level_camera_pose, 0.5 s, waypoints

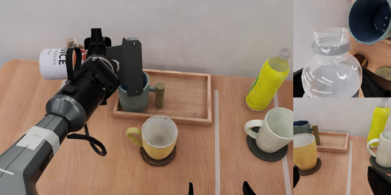R 139 572 155, -1 34 94, 100 -1 1, 100. L -105 525 431, -11 69 71, 4 72 -69, 69. Camera 703, 0 84 54, 100 0 0
R535643289499534594600499501100 L474631358489569571504572431069

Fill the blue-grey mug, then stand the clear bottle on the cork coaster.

L475636354508567574555559441028
